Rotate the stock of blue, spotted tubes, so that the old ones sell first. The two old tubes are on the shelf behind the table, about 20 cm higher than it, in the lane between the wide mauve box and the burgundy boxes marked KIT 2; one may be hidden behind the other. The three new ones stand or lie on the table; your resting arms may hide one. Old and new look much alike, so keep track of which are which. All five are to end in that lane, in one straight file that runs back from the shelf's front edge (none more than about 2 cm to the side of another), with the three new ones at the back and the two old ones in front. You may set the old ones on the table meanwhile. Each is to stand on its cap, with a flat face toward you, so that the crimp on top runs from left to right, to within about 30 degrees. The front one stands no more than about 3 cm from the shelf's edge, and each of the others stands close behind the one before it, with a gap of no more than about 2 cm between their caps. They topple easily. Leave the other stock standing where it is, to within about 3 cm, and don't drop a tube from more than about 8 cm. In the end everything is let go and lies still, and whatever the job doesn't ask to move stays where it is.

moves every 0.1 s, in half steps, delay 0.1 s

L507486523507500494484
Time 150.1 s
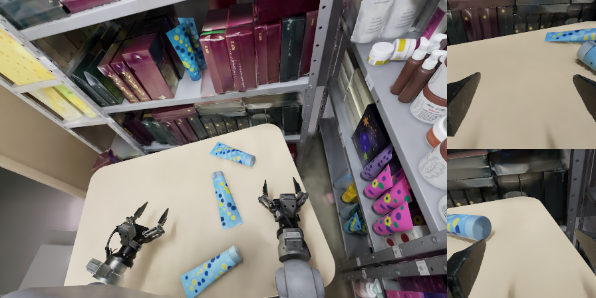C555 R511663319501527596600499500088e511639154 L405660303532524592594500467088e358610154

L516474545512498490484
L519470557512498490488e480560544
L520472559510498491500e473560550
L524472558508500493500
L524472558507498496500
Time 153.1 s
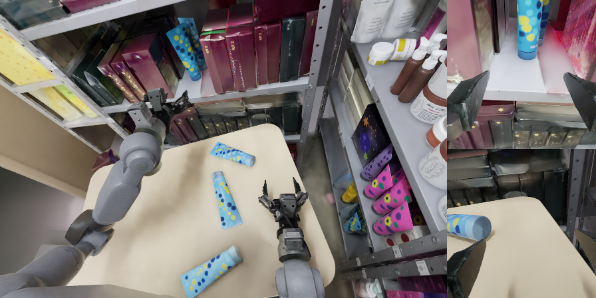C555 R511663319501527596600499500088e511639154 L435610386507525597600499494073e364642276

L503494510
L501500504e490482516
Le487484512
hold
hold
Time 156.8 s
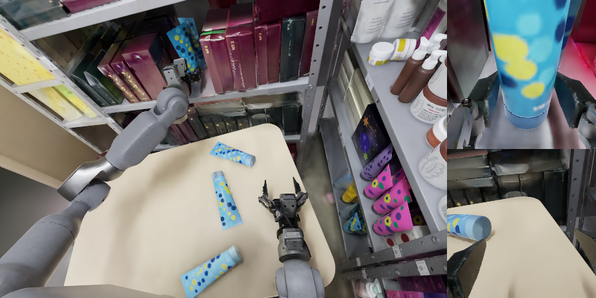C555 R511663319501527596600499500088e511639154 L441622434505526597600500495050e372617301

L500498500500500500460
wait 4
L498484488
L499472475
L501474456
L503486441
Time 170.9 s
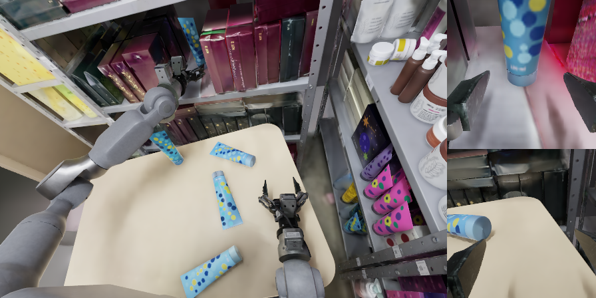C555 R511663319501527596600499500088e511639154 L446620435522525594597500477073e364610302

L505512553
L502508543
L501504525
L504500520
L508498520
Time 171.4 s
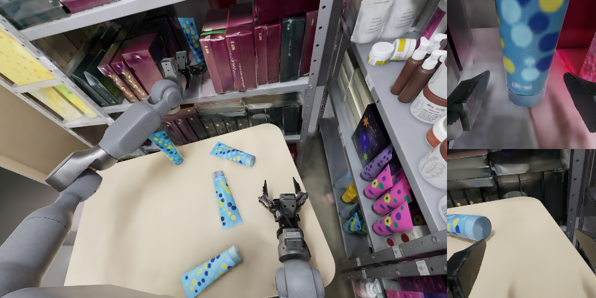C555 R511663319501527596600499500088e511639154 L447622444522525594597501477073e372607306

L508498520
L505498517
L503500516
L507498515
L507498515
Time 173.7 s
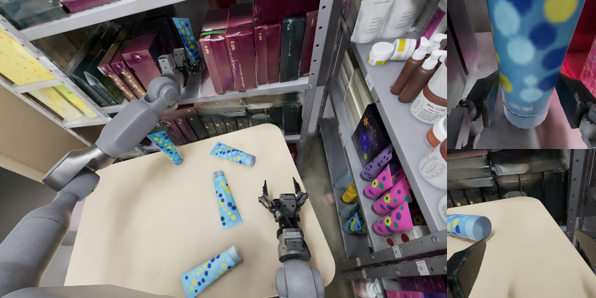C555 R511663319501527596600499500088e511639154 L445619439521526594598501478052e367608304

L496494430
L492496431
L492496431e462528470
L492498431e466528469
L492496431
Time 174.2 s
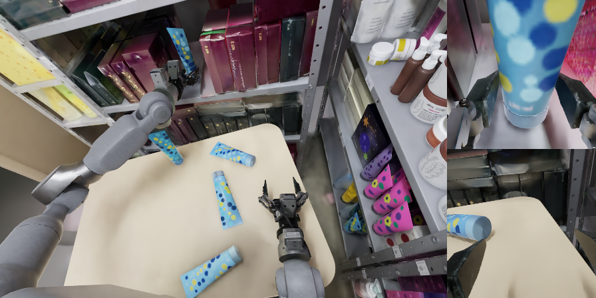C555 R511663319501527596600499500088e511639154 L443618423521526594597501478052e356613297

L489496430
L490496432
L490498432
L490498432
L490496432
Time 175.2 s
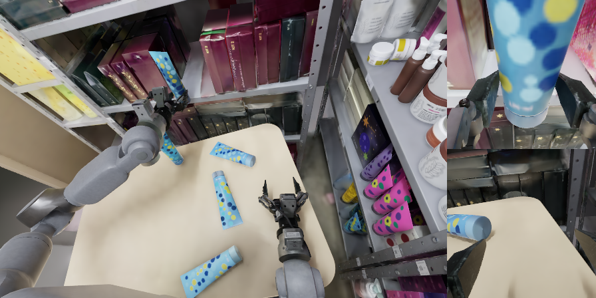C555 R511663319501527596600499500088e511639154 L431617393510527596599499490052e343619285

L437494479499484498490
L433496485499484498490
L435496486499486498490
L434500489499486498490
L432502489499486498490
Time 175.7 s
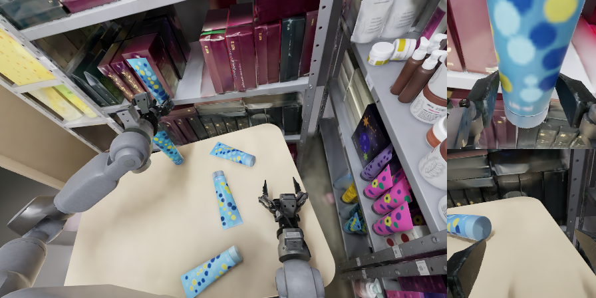C555 R511663319501527596600499500088e511639154 L414616389497527596600497503052e338619280

L433506487499488498490
L433506487499488498490
L431510487500488500490
L433512487500488500490e476508461
L433516485500488500490e477512459
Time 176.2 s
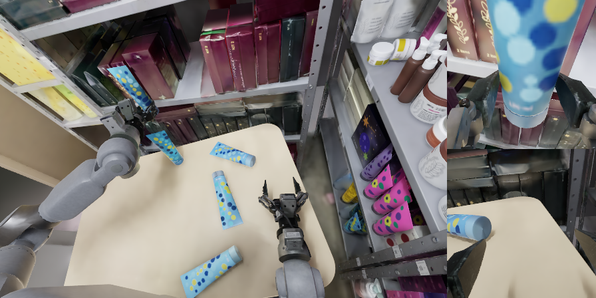C555 R511663319501527596600499500088e511639154 L398618386488528595599497514052e330618272

L437520484499490498490
L437522484500490500490
L440526480500490500490
L444532479500492500490
L444534479500492500490e475500453
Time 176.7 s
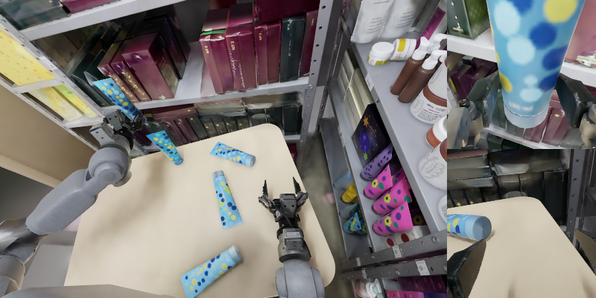C555 R511663319501527596600499500088e511639154 L383625381480528594597496522052e324617262

L449538476500492500490e479504452
L453544475500494500490
L458550473499496502490
L460550472499496502490
L469556472
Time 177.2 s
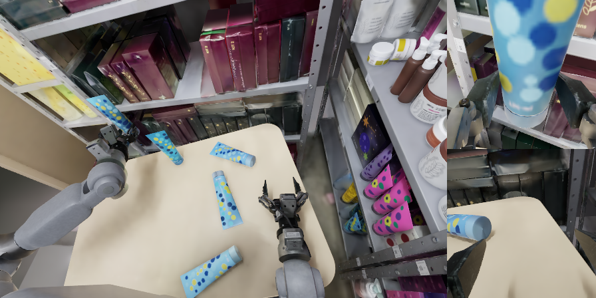C555 R511663319501527596600499500088e511639154 L371635375475528593596496527052e318615252

L472560471499496502490e490506461
L476564470e497514463
L479566471
L482564474
L484566474499500504490
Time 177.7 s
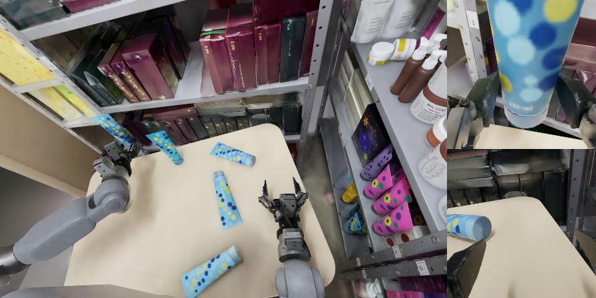C555 R511663319501527596600499500088e511639154 L366649368473527592596497529052e316615245

L491544484
L494542487499502502490
L497538490
L495550485e504516478
L497530490e505514482
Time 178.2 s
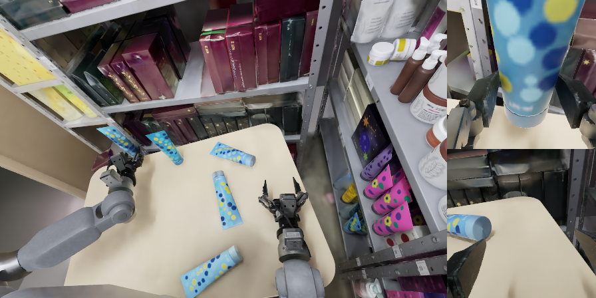C555 R511663319501527596600499500088e511639154 L366660365474527593596499527052e316616242

L494522495501502502490
L496518499
L494524495
L497522497498502501490
L499520496
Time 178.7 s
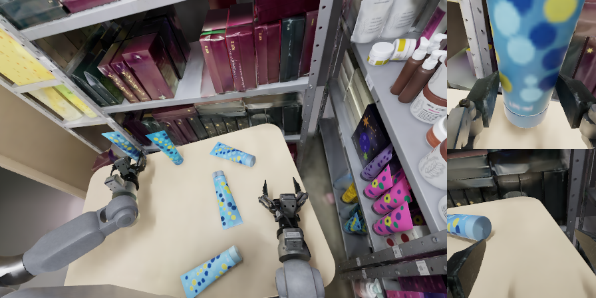C555 R511663319501527596600499500088e511639154 L366664364476527593597499525052e316618240

L495518497501502502490
L497518497
L497518497
L499510498
L498504499
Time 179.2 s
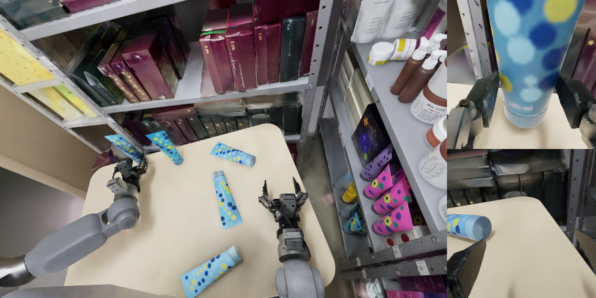C555 R511663319501527596600499500088e511639154 L365667363477526594597500524052e317619239

L498502501
hold
L498512501
L498520501
L499526498
L499522498
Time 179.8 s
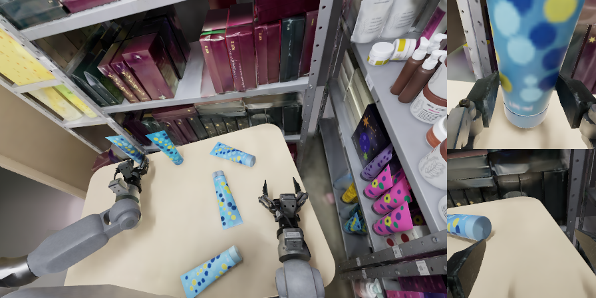C555 R511663319501527596600499500088e511639154 L365670363477526594597500524052e317620239

L498518499
L498516499
L498516499
L499518498
L499512498
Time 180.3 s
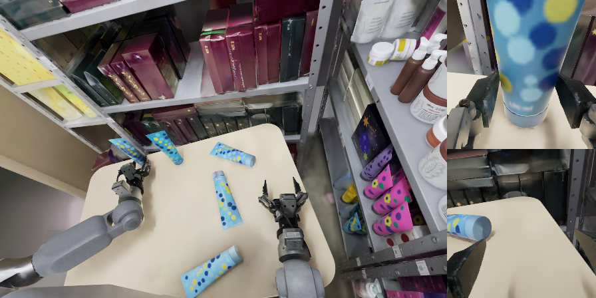C555 R511663319501527596600499500088e511639154 L365674363476526594597500524052e318621239

L499506498
L499506498
L499506498
L499506498
L499506498
L499504498
L499504498
L499504498
L499504498
L499504498
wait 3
L500504500498500501530
L500504500498500501530
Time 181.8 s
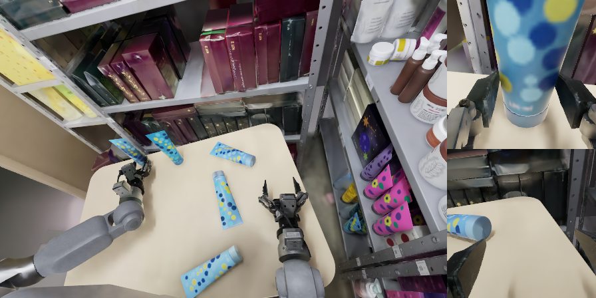C555 R511663319501527596600499500088e511639154 L365674363477526594597500524053e318622239

L500500500500500500526
L501492502502502499510
L501494502
L499494502
L501496502
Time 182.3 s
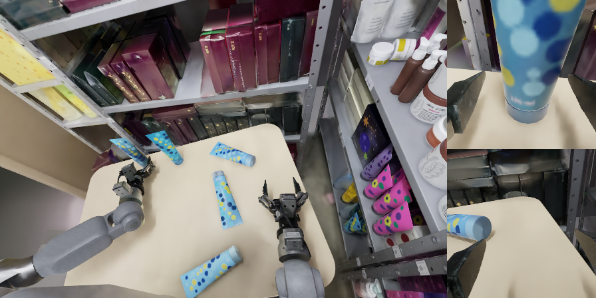C555 R511663319501527596600499500088e511639154 L365675363477527594597500524080e318621238

L501496502
L508492477
L513486452
L520490435
L522492433
L527494444502510512500
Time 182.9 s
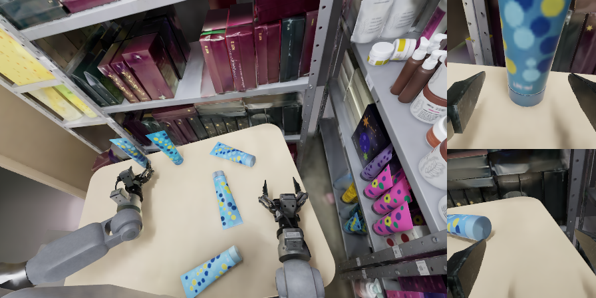C555 R511663319501527596600499500088e511639154 L368671353477526594597500524080e316619235

L532494455505518524500e495494476
L542500466503522530500e498502480
L553500476502524529500
L562498484504526526500
L565500487502526527500
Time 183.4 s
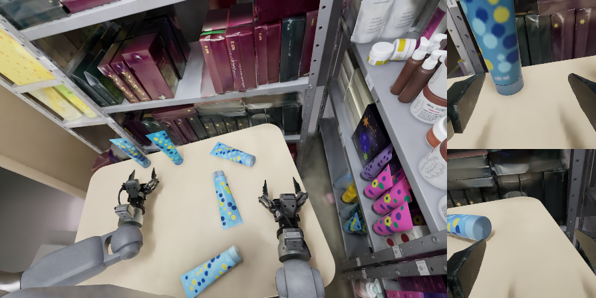C555 R511663319501527596600499500088e511639154 L380669346491517598597523505080e315618233

L566498491500526527500
L567494494501526525500
L569492494501526525500
L567494494499526525500
L567492494499528523500
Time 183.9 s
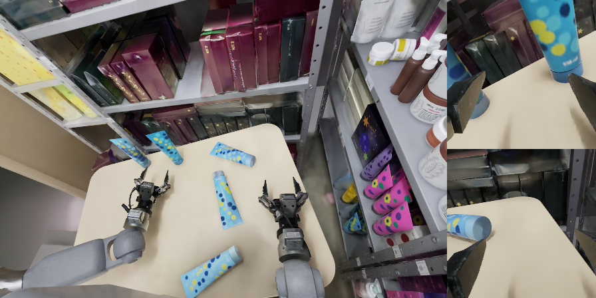C555 R511663319501527596600499500088e511639154 L397667344511516598587546483080e315617235

L567490494499528523500e497494505
L567490494499528523500e497496505
L565490495499528523500
L565488495497530526500
L565488493497530526500
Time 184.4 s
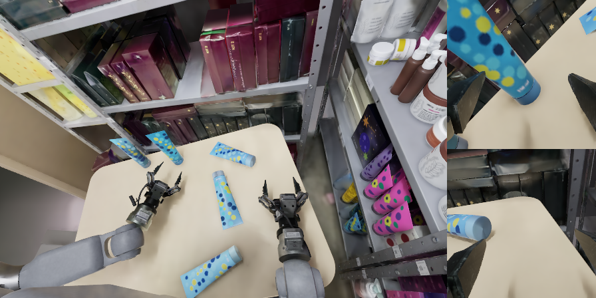C555 R511663319501527596600499500088e511639154 L414666343532523592567563461080e315615239

L562486492497528524500
L562488490497528524500
L559486489497530526500
L555486490497530526500
L551484489497528524500
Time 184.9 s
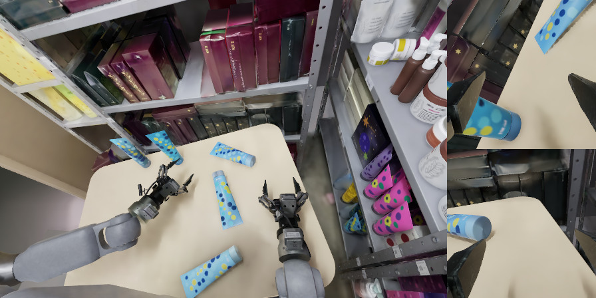C555 R511663319501527596600499500088e511639154 L430663340548536580538573444080e314612246

L551486489495528525500
L548486488495528526500
L547484488497528526500
L545484484495528526500e513502538
L542486485495528526500e519504542
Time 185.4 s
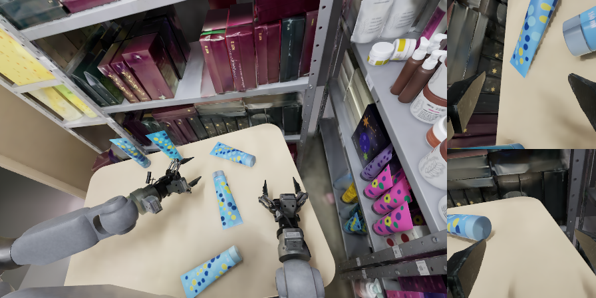C555 R511663319501527596600499500088e511639154 L442662335556553563503575434080e317609256

L538482487497526524500
L533486486497526526500
L535488483496528528500
L531488484496526528500
L526488488496526528500
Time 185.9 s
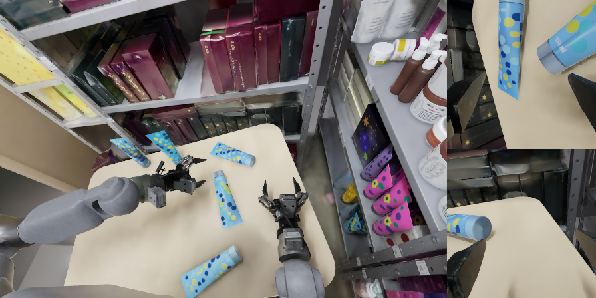C555 R511663319501527596600499500088e511639154 L451659330555570547469569434080e323608270

L523492485496526528500
L521492487498526528500e548498561
L521494485498524528500e551500560
L519494486496524528500
L515494487498526530500
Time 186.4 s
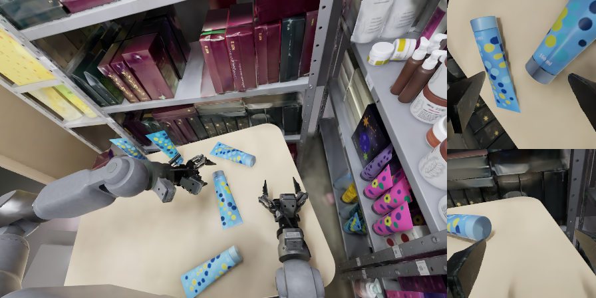C555 R511663319501527596600499500088e511639154 L456658324543584531438553442080e335605286

L510498491498524530500
L509500489498524530500
L507502489499524532500
L506504492501522531500
L501504498501514518500e534446536
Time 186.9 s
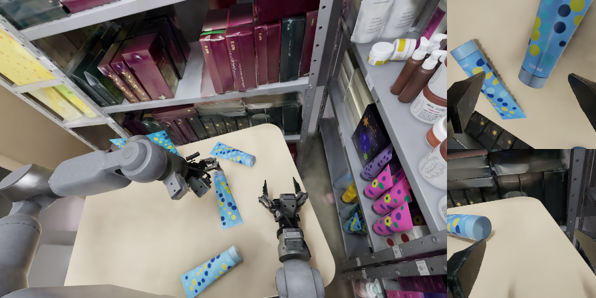C555 R511663319501527596600499500088e511639154 L458658320525594522415532459080e349597300

L499506498499514519500e533434534
L494508500502520529500
L500510500503524532500
L499514502502522533500e571438535
L497508505501512518500e542450521
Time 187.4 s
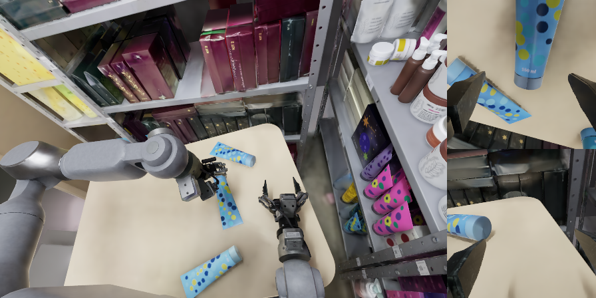C555 R511663319501527596600499500088e511639154 L458660318507598519404511475080e361587308

L497500511504504505500
L495502506
hold
hold
L501522496
L502544491
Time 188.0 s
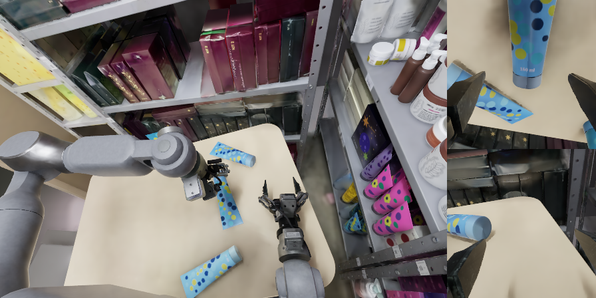C555 R511663319501527596600499500088e511639154 L459661320505598521403510477080e365582310

L500558485496502501500e512492505
L500558487e514482506
L496530501
L498528501
L503532503e514488504
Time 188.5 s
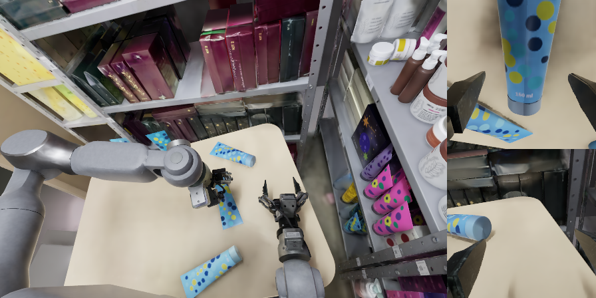C555 R511663319501527596600499500088e511639154 L459672318505598520403510478080e367581311

L498538501e516484506
L495520504
L497516503
L502516501
L501518502e514492504
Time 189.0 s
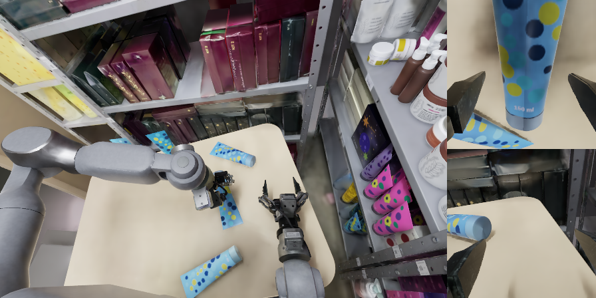C555 R511663319501527596600499500088e511639154 L459678318505598520403509478080e368579311

L501518502e514488504
L499514504
L499516502
L501514502
L500510500501500502460
